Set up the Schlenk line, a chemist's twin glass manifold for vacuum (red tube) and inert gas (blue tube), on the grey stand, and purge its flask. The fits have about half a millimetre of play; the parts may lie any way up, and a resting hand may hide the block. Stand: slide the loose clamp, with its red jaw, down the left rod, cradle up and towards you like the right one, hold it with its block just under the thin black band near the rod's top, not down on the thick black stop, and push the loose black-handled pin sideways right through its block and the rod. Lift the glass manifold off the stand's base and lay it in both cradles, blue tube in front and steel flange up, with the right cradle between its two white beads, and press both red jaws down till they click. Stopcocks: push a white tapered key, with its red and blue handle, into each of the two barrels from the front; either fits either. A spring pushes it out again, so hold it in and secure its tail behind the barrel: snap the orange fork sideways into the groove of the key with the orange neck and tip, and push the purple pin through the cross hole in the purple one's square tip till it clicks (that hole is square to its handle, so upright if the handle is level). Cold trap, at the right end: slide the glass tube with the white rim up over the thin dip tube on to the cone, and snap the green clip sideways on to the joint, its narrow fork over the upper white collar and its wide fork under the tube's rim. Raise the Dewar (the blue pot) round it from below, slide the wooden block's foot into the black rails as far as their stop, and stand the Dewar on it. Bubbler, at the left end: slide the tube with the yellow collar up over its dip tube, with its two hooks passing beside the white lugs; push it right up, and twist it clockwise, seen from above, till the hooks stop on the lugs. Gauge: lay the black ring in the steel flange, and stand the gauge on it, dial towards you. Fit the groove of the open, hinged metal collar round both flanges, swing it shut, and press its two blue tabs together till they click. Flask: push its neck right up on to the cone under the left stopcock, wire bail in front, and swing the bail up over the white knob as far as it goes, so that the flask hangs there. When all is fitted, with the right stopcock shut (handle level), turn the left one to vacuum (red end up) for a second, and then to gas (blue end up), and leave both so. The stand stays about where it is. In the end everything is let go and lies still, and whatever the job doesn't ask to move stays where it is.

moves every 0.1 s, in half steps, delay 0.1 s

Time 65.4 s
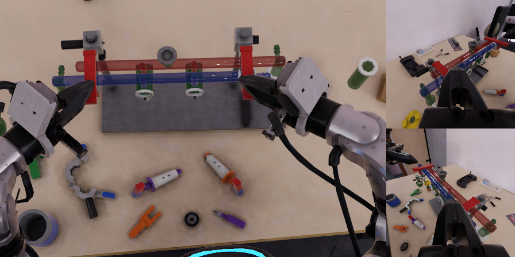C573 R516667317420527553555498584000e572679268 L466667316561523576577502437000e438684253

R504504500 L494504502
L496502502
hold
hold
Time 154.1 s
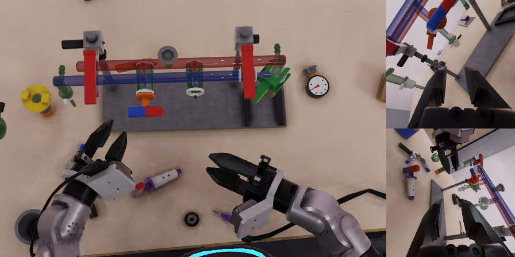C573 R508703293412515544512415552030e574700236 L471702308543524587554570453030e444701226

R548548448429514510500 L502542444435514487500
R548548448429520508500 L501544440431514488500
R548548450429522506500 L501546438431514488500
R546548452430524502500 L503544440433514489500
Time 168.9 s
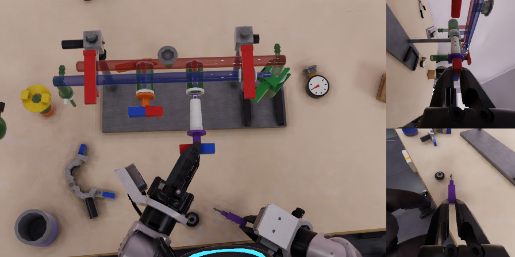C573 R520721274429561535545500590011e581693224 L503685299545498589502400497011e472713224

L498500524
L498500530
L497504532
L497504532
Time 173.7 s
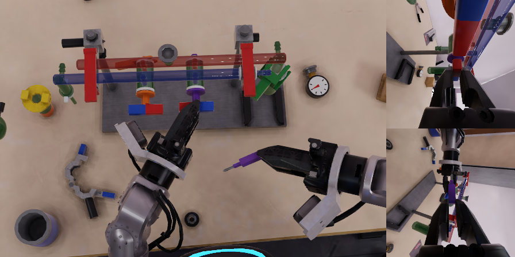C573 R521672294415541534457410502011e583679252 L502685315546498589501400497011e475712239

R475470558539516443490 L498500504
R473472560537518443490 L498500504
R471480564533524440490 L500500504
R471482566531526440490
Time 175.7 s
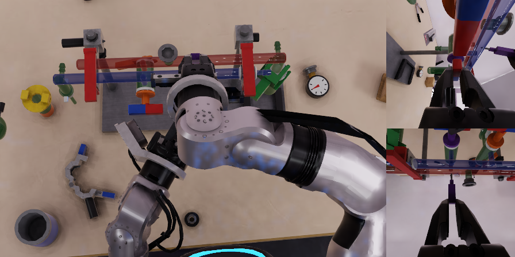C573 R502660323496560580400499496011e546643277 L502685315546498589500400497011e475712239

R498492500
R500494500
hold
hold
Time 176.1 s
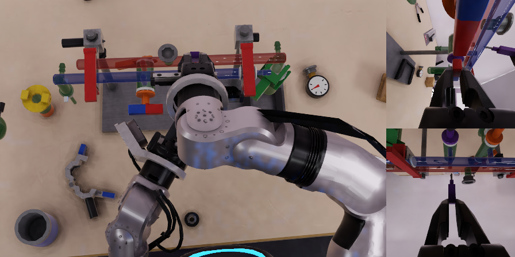C573 R501658323496559580400498496011e546642277 L502685315546498589500400497011e475712239

hold
R500502522498502498490
R498504544496502496490
R502518552486504495490
R508528547478504494490
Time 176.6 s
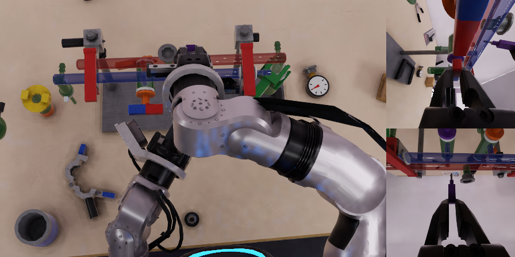C573 R500659328496562578400499496011e542642277 L502685315546498589500400497011e475712239

R512524531480504496490e470490494
R511524519480502496490e470490494
R509528515478502496490
R505532512478502498490
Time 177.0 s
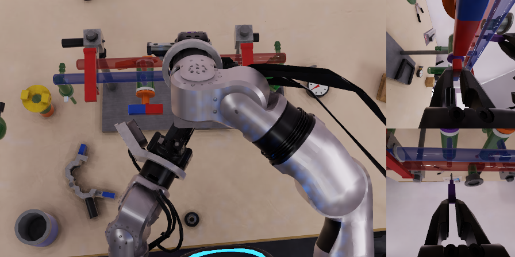C573 R500663332497570571400500497011e537641276 L502685315546498589500400497011e475712239

R509522511482504499490
R511518507490502497490
R512518505
R512518503
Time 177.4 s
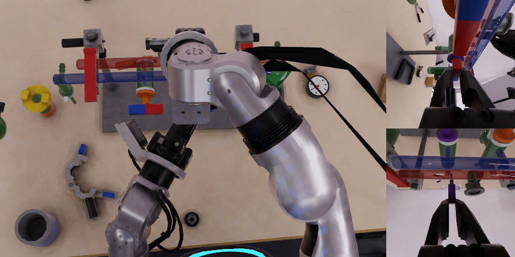C573 R500667333497576564400499497011e531642275 L503685315546498589500400497011e475712239

R506522500
R504516500
R504510500
R506506500
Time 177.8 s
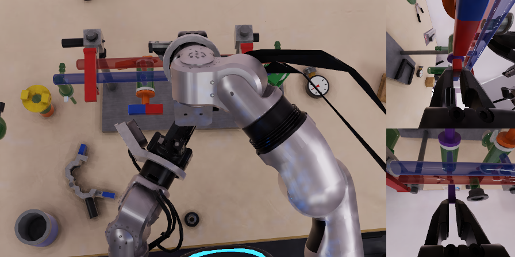C573 R500669333497576564400500496011e533643277 L503685315546498589500400497011e475712239

R506506500
R506506502
R506506502
R506506502
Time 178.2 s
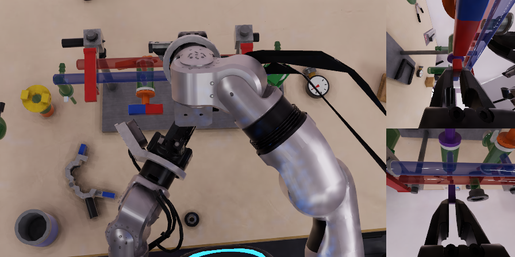C573 R501669333498576565400500497011e533643277 L503685315546498589500400497011e475712239

R502504500
hold
hold
hold
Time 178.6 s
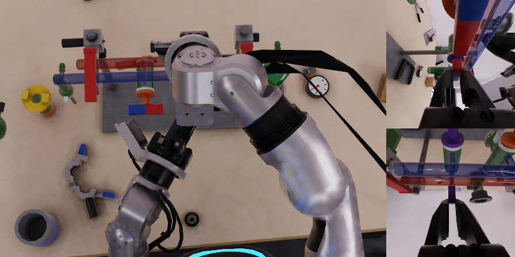C573 R501670333499577564400501497011e533643277 L503685315546498589500400497011e475712239

hold
hold
hold
R500502500
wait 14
R502500500498502500490
hold
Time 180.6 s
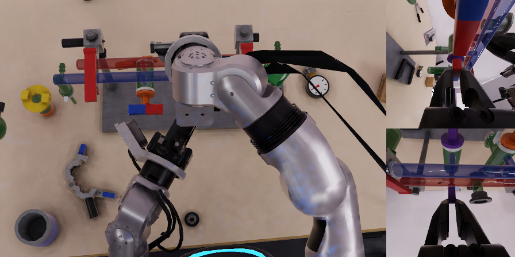C573 R501670333499577564400501497011e534643277 L503685315546498589500400497011e475712239

hold
hold
hold
hold
hold
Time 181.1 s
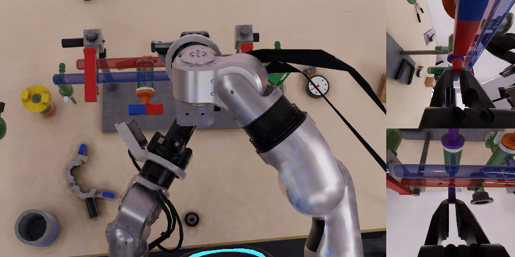C573 R501670333499577563400501498011e533643277 L503685315546498589500400497011e475712239

hold
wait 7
R500504500
R500510502
R500514502
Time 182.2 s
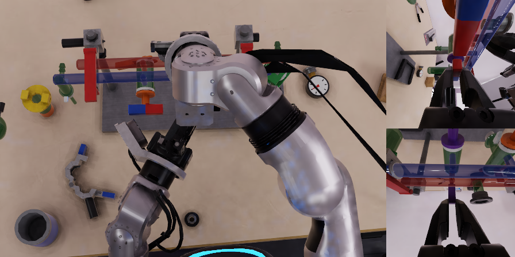C573 R501670333499577564400501498011e533643277 L503685315546498589500400497011e475712239

R502520502
R502514502
R502512500
R502508500
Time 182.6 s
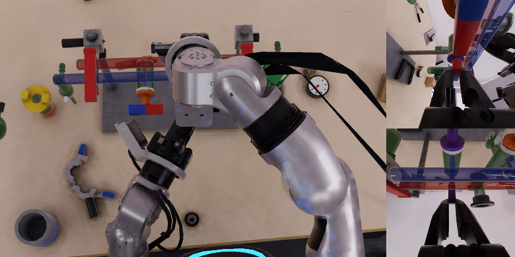C573 R501671334499577564400500499011e534644277 L503685315546498589500400497011e475712239

R500508500
R500508500
R500508500
R500508500
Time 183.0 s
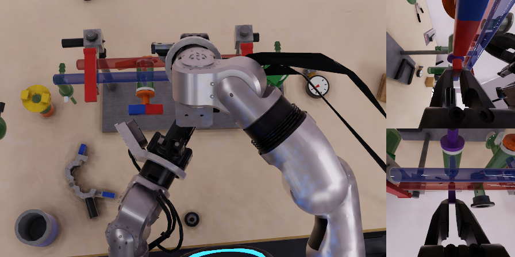C573 R501672334499577564400500498011e534644277 L503685315546498589500400497011e475712239

R500504500
hold
L500500504
L500500504
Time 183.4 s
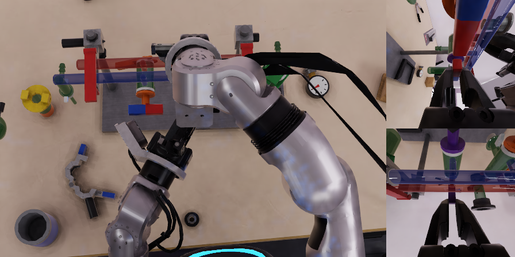C573 R501672334499577564400501498011e535645278 L503685315546498589500400497011e475712239

L500500504
L498500504
R500506500 L498498504
R500512498 L498498504
R500510500 L498500504
R500508500 L500500504
R500512500 L500500504
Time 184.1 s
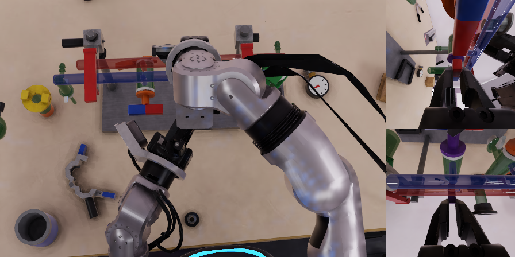C573 R501674334499577563400500498011e535645278 L503685315546498589501400497011e475712239

R500510500 L500500504
R500506500 L498498504
R502506500 L498500504
R502506500 L498498504
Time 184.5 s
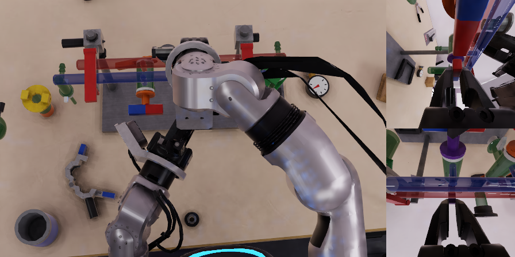C573 R501674334499577564400501498011e536646278 L503685315546498589501400497011e475712239

R500506500 L500498504
R502506500 L498498504
R502506500 L498500504
R500506500 L500498504
R500506500 L500500504
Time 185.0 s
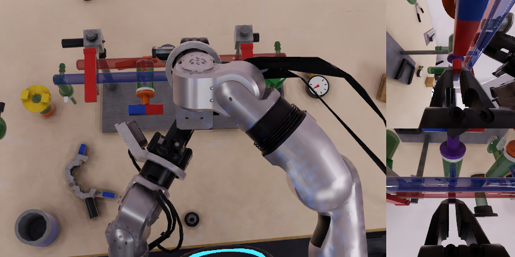C573 R501674334499577564400500498011e536646278 L503685315546498589501400497011e475712239

R500506500 L498500504
R500506500 L498498504
R500506498 L498498504
R500506500 L500498504
R500506500 L500500504
R502506500 L500498504
R500506500 L498498504
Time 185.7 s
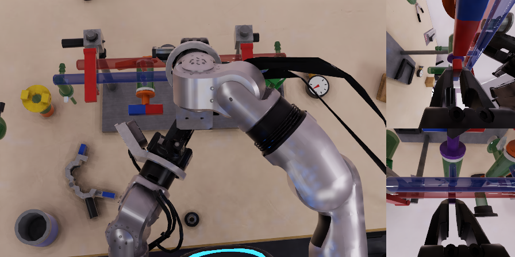C573 R501674334499577564400500498011e536646278 L503685315546498589501400497011e475712239

R500506500 L498500502500500500514
R500506500 L500500500500500500512
R500504500 L500498500500500500509
hold
hold
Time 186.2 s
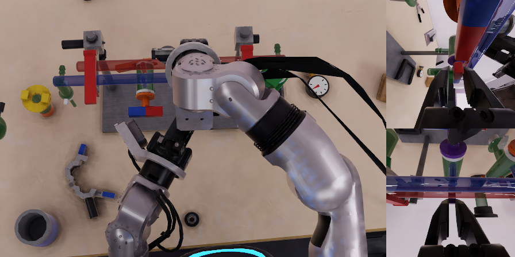C573 R501675333499577564400501497011e536646278 L502686316546498589500400498022e475712239

hold
hold
hold
hold
hold
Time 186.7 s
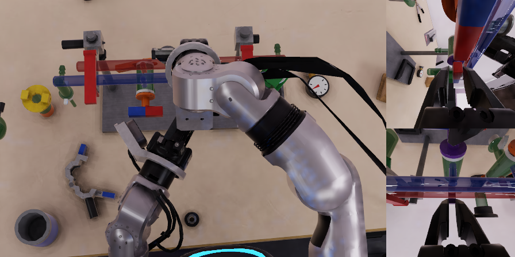C573 R501675333499577564400501497011e536646278 L502685315546498589501400498023e475712239

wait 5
R500502500500500500514
R500500500500500500509
R500498500500500500505
R492492499
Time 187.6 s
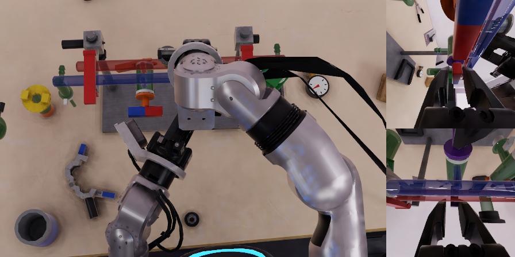C573 R502676334501578563400502499019e536646278 L502685315546498589501400498023e475712239

R492492497
R494492498
R494492498
R494492500
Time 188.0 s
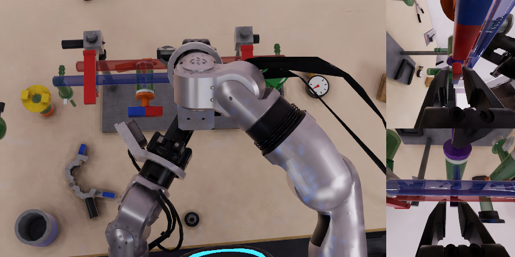C573 R502676334501578563400502499018e536646278 L502685315546498589501400498023e475712239

R496492500
R494494500
R494496500
R496496500
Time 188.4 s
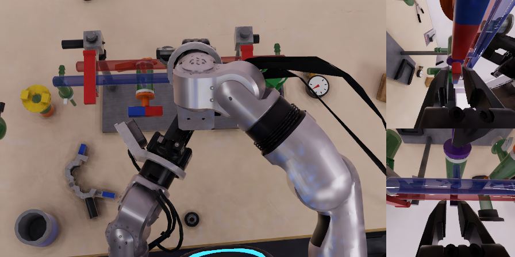C573 R502676334501577563400502498018e536646278 L502685315546498589501400498023e475712239

R496498498
R496500498
hold
hold
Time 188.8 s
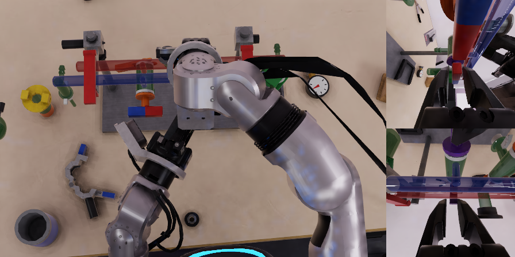C573 R502675334500577564400501499018e536645278 L502685315546498589501400498023e475712239

hold
R498480494
R499458488
R501444484
R511446485
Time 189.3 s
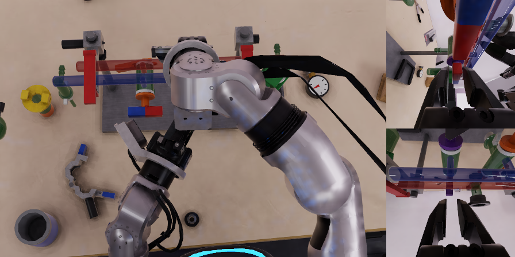C573 R499668331495577564400498495018e535643277 L502685315546498589501400498023e475712239

R524470496498508494500
R530490504498510494500
R525504508498508494500
R525504508500508494500
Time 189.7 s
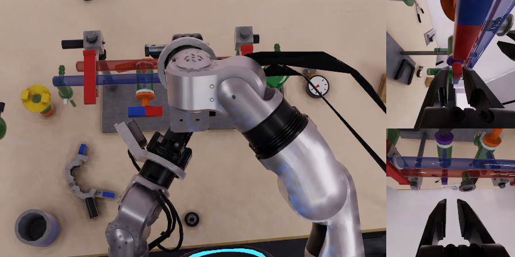C573 R498664329495577564400498494018e533640275 L502685315546498589501400498023e475712239

R525504508500508494500
R525504508500508494500
R519506508498508494500
R515506507498506496500
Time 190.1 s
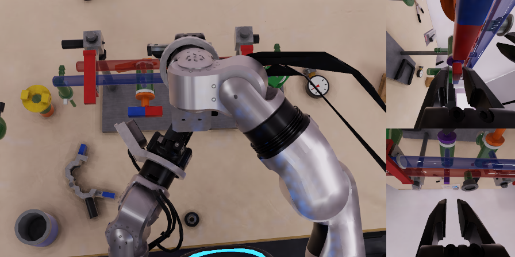C573 R500664330497577564400500496018e533640275 L502685315546498589501400498023e475712239

R512504505
R506502502
hold
hold
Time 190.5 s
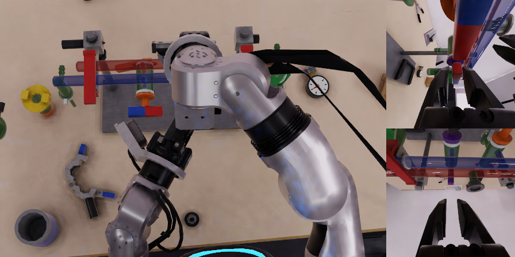C573 R501664330499577563400501498018e533640275 L502685315546498589501400498023e475712239

hold
hold
hold
hold
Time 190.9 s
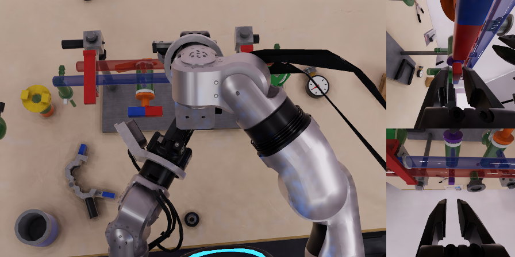C573 R502664330499577563400501498018e535641276 L502685315546498589501400498023e475712238

R517502489493496513539 L491502483500500500520
R536502479486490527539 L483502467500500500520
R549504464478484548524 L474500448502502500510
R544504451473478558506 L471496437506504500500
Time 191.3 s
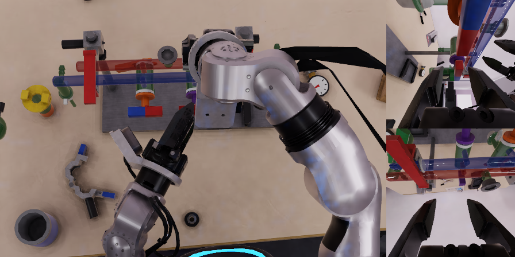C573 R511666329489581558401488498056e546643276 L499686311545499589501400499042e472712234

R540502451473478564500 L482508444519518516500
R530498454475478564500 L494518455532532529500
R529498460475482566500 L501530464539540539500
R531496462474484570500 L499540466537542539500e442484493
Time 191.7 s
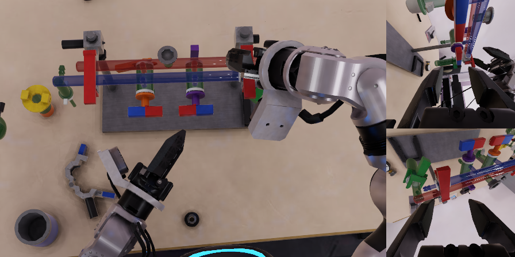C573 R521669323456580542412453497057e564649273 L497689302560494580515403481042e463711228

R533494468474490572500 L495544465537540539500e452484500
R532492472476494574500 L493548465537540541500
R530492478478500574500 L493546467535538541500
R530492482478502574500 L492544471533534539500
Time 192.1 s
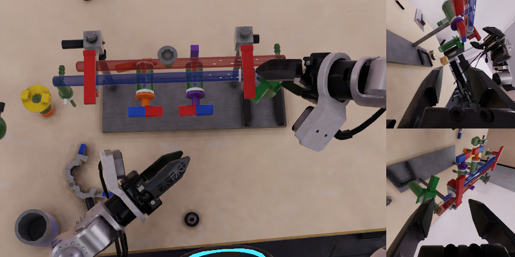C573 R529673319430565530434426507057e572656270 L497696296577494563529415456042e454708228

R527492488478508574500 L490544469533534539500
R527492492478512574500 L490546469537536541500
R526494498478516572500 L488544469539538543500
R528492502478520572500 L490544469541538543500
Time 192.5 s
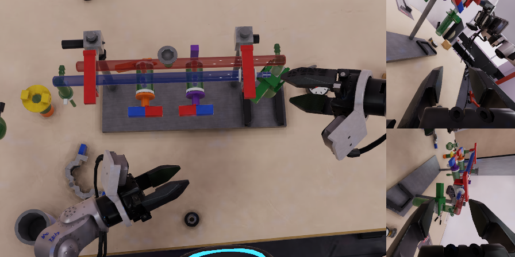C573 R535678317410534527474408529057e577666266 L496704290592505539534438429042e446703230

R526496506478524570500 L490544469541538541500
R523500510476526568500 L488546471541538541500
R519500512477528564500 L488544473539536541500
R519500516477530560500 L488542473537534539500
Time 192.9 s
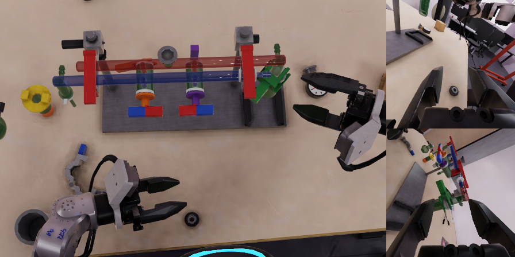C573 R539682318408505539515412546057e579674261 L496712283596522519526465410042e441699232

R519506518475534558500 L488540473539534539500
R520510520473538558500e513532463 L486542473541536541500
R520518522472540554500e513528461 L486536479535530537500
R516516523472542552500 L489526483528524528500
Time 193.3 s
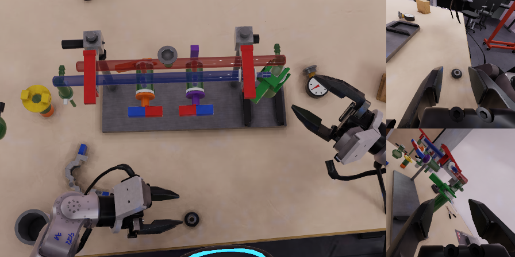C573 R542687320419487557548430553057e581679256 L495719279592539506512487402042e439697233

R514516525470544548500 L491516491520516520500
R514526523466544545500 L490512495515510515500
R516530525462546543500 L492506501509504509500
R516536525460548543500 L492500503506500504500
